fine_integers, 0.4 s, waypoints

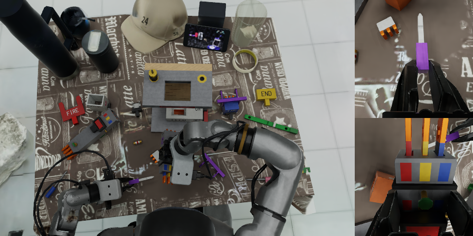R 200 39 128, -17 38 -91, 8 93 37, 44. L 138 158 50, 28 -74 -61, -96 -23 -16, 12. Camera 103 1 873, 27 2 -96, 1 -100 -2
20028,3870,12813,-688,-29060,-5649,4414,13779,15768,5028,18976,-16150,10724,1153

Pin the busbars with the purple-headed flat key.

19681,3842,12545,-638,-28774,-5431,0,20566,15638,11290,15150,-22969,15219,0
